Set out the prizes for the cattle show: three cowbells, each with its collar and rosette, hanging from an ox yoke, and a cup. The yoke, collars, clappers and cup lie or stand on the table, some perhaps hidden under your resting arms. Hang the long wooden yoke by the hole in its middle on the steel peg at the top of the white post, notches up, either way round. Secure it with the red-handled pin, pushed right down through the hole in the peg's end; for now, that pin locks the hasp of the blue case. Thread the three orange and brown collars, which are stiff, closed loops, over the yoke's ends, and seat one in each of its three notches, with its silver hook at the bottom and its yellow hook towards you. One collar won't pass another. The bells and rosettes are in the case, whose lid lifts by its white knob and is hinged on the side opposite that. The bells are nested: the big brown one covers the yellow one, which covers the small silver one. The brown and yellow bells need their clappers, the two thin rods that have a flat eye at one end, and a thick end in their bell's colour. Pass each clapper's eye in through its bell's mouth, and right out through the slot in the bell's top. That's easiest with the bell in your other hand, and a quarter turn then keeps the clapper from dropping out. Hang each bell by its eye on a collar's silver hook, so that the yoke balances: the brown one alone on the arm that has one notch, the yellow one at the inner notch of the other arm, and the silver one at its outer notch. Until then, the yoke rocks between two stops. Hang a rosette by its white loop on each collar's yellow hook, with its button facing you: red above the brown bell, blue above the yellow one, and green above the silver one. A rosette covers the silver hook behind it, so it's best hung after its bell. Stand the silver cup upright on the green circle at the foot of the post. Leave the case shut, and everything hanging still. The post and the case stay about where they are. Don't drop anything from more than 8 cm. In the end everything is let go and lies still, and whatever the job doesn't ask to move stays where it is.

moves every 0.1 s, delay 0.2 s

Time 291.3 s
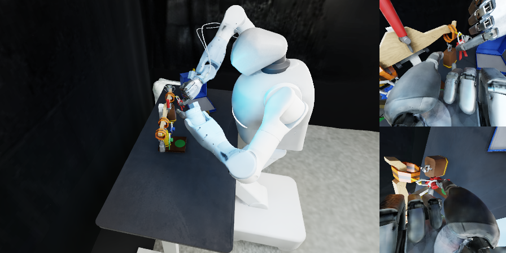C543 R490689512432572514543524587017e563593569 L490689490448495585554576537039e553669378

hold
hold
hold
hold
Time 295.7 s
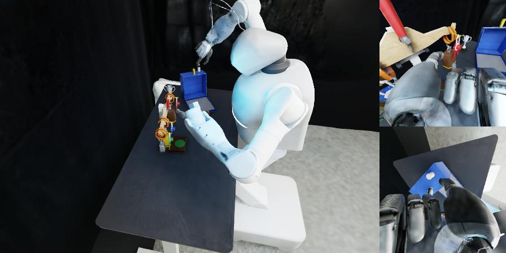C543 R522681616486595527595506529030e576581567 L490689490448495585554576537039e553669378

hold
hold
hold
hold
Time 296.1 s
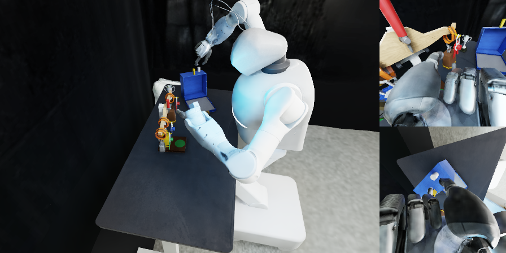C543 R521681616485595526595507529030e577583570 L490689490448495585554576537039e553669378

hold
hold
hold
hold
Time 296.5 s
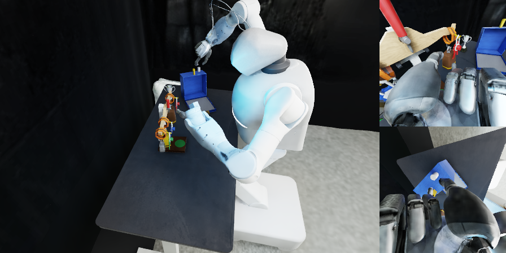C543 R521681616485595526595507529030e577583570 L490689490448495585554576537039e553669378

hold
hold
hold
hold
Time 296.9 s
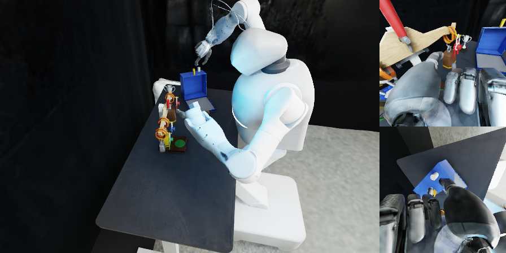C543 R521681616485595526595507529030e577583570 L490689490448495585554576537039e553669378

hold
hold
hold
hold
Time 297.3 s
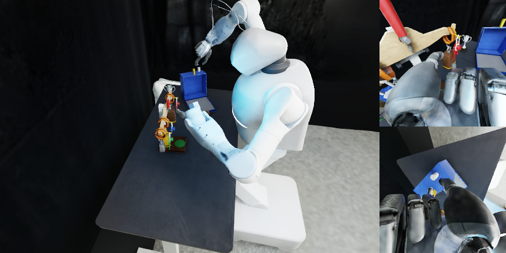C543 R521681616485595526595507529030e577583570 L490689490448495585554576537039e553669378

hold
R499505501500500500509
R499508503500500500509
R499509503e508505512
R498508502e511505513
R498505502
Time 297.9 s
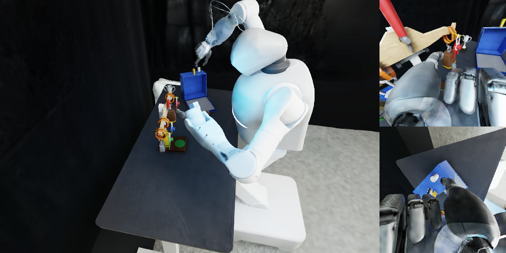C543 R521684617486595526595506529038e577584571 L490689490448495585554576537039e553669378

R499504502
R499505502
R499506501
R499505501e506504507
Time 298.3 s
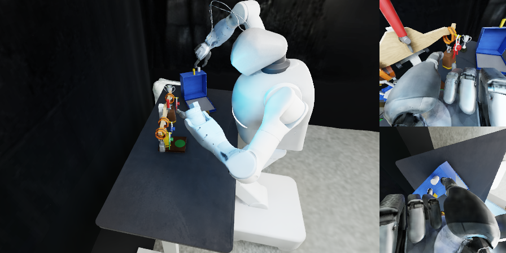C543 R520687618485595526595507529038e579586575 L490689490448495585554576537039e553669378

R499504502e508503508
R499504502
R499504501
R499503501
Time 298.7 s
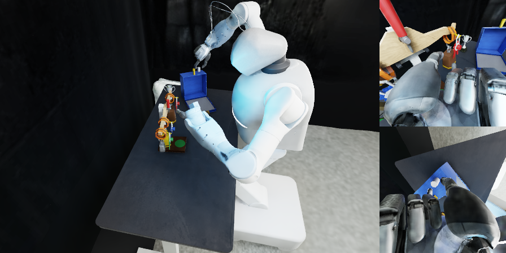C543 R520689619485595526595507529038e580588577 L490689490448495585554576537039e553669378

R499502501
R499502500
R499503501
R499503501
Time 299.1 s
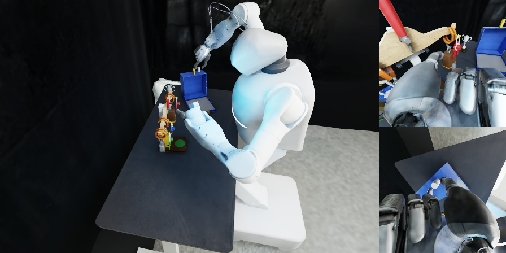C543 R520690619485595526595507529038e579589577 L490689490448495585554576537039e553669378

R500503501
R499503501e504502504
R499503501e504503505
R499503501
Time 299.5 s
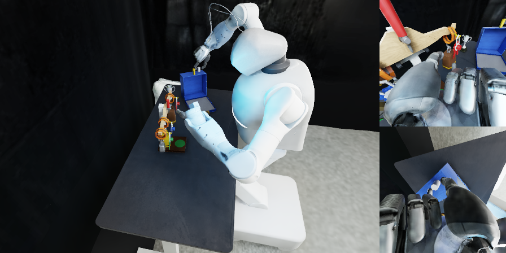C543 R520691620485595526595507529038e579590578 L490689490448495585554576537039e553669378

R499503501
R500502500500500501461
R500501500500500501461
R500500500500500500488
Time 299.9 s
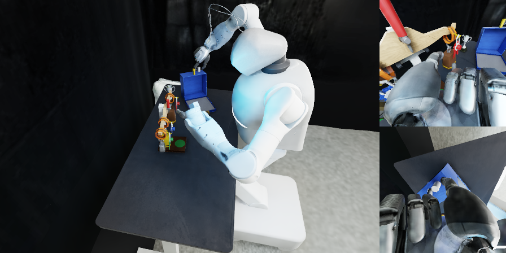C543 R519693620485595526595507529016e580591579 L490689490448495585554576537039e553669378

R500500500500500500488
R500500500500500500488
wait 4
R502497495
R504495490498500499490
R504494488
R504494488498499499490
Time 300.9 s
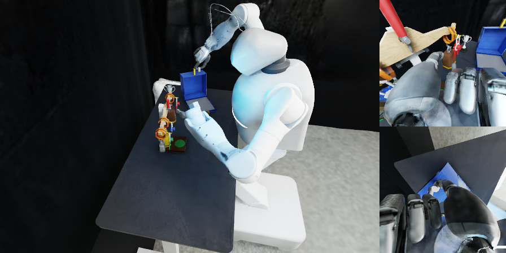C543 R520692618485596525596508529016e580589578 L490689490448495585554576537039e553669378

R504495489498498500490
R504496489498498500490
R504496488
R504495487498499499490
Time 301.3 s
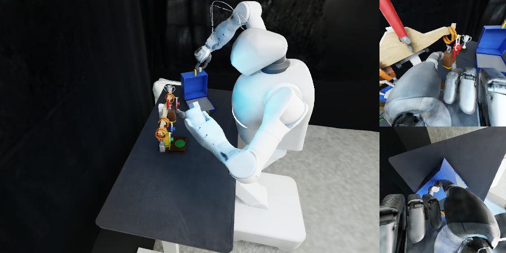C543 R522690613485596522595508530016e582586577 L490689490448495585554576537039e553669378

R504495487497499499490
R504496489
R504497489498499500490
R504497488
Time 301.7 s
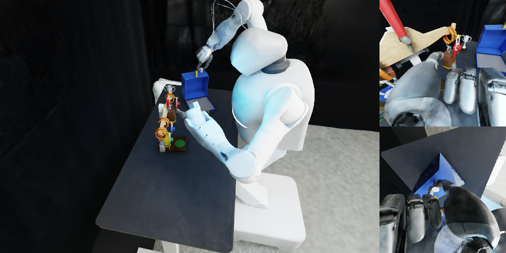C543 R524688608486597519595507530016e583584574 L490689490448495585554576537039e553669378

R504497487498499500490
R504497487498499499490
R504498489
R504498489498498500490
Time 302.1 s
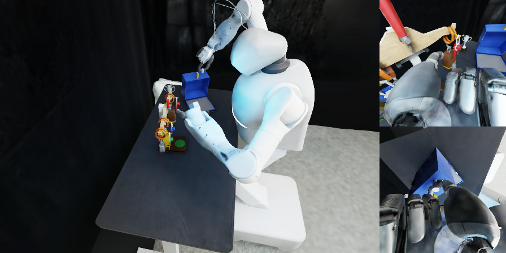C543 R526687602487598516595508531016e581581571 L490689490448495585554576537039e553669378

R504498487
R504499486498499500490
R504499487498499499490
R503499489
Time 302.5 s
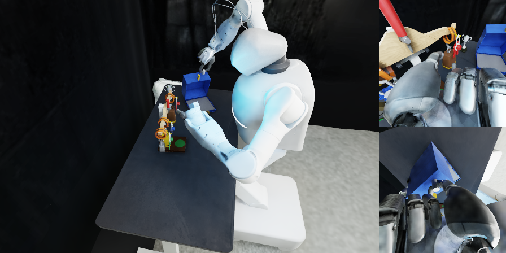C543 R527687597488598513594508532016e580579568 L490689490448495585554576537039e553669378

R503500489499499500490
R504500487498499500490
R504500486498498500490
R504501487498498500490
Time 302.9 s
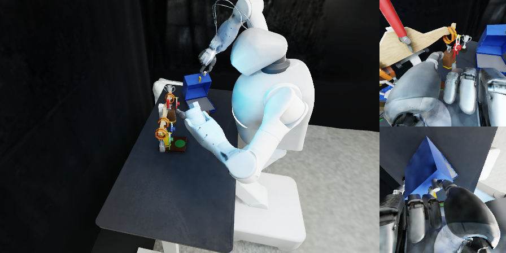C543 R529687592489599511594507532016e579578565 L490689490448495585554576537039e553669378

R503501488
R503501488498499499490
R503502487
R504503487498499500490
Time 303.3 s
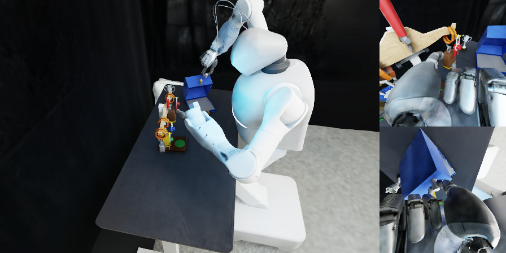C543 R531688587490599508594507533016e578577563 L490689490448495585554576537039e553669378

R503503487
R503502488499498500490
R503503488498498499490
R503504487
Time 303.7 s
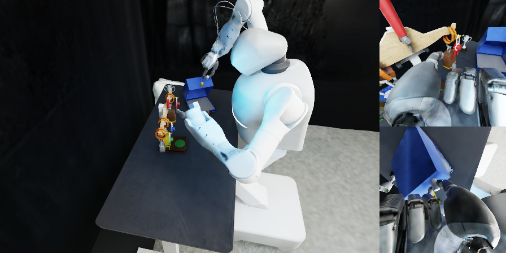C543 R533689582491599506594507534016e578576562 L490689490448495585554576537039e553669378

R504505487498499500490
R504505487e504500504
R503504488498499499490e506500504
R503505489
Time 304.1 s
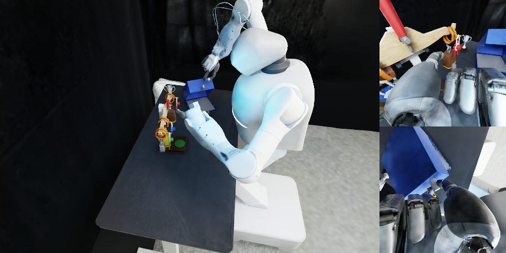C543 R535692576491600504593507535016e577577561 L490689490448495585554576537039e553669378

R504506488498499500490
R503506488498499500490
R503507488498499499490e504502507
R503506489e507502508
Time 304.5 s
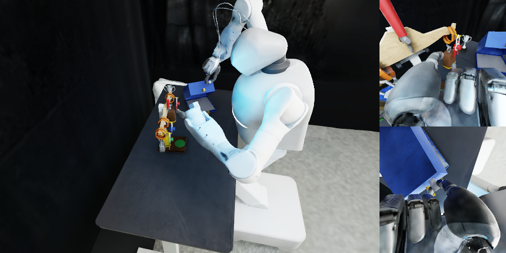C543 R536694572493600501593506536016e577577562 L490689490448495585554576537039e553669378

R503506490499499500490
R503507489498499499490
R503508489
R504509489499499499490
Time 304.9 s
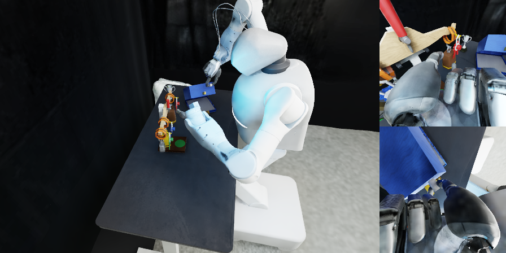C543 R538697568494600499593505537016e578578564 L490689490448495585554576537039e553669378

R503507490e503504508
R503508491498499499490e505505511
R503509490
R503510490
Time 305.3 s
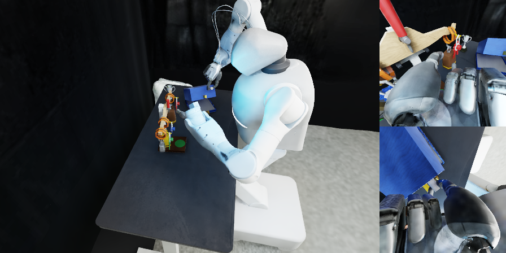C543 R539701563496600498593505537016e576580566 L490689490448495585554576537039e553669378

R503510491498500499490
R503508492e502507510
R503509492e504507511
R503511492499499499490
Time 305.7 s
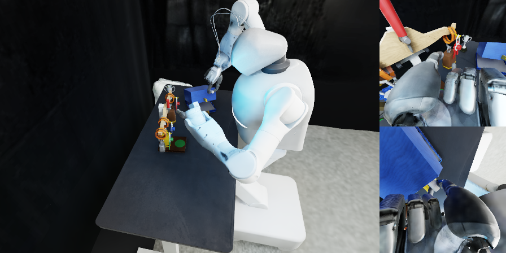C543 R540705560497600496593504538016e575583568 L490689490448495585554576537039e553669378

R503511492
R503511492498499499490
R502510493e502509511
R502510494e503510512
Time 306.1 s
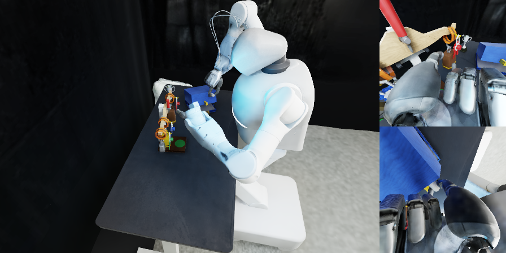C543 R541709556499600494592504538016e575586572 L490689490448495585554576537039e553669378

R502510494499500499490
R502510494
R502509495499500499490
R501508496e503509510
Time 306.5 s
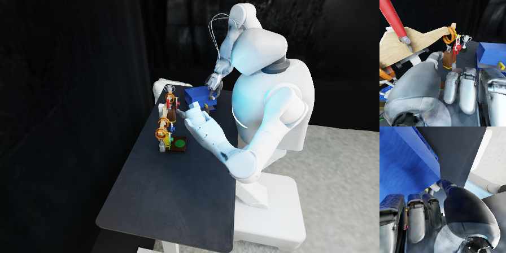C543 R542714554500600493592503539016e575590576 L490689490448495585554576537039e553669378

R501507496e505509511
R501505497499500499490
R501505498
R501506498
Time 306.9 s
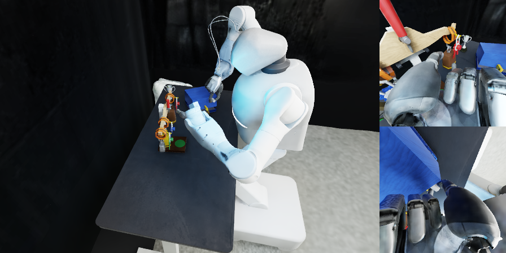C543 R543717552501600492592502539016e575593578 L490689490448495585554576537039e553669378

R501506498
R501505498
R501504499499499499490e505506507
R501504499e506506508
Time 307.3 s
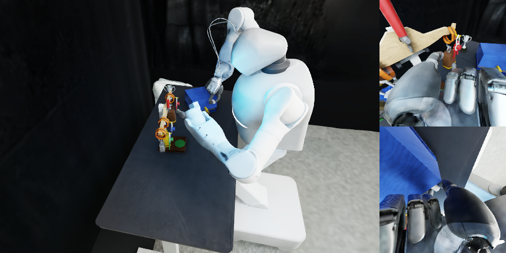C543 R543719551501600491592502539016e574595580 L490689490448495585554576537039e553669378

R501504499
R500504499
R500503499
R501503499
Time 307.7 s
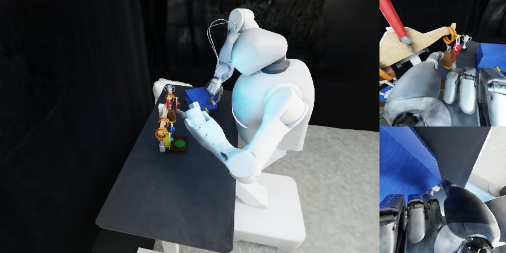C543 R543721551502600490592502539016e575597582 L490689490448495585554576537039e553669378

R501504499
R500504499
R500503499e504505505
R501503499e505505506
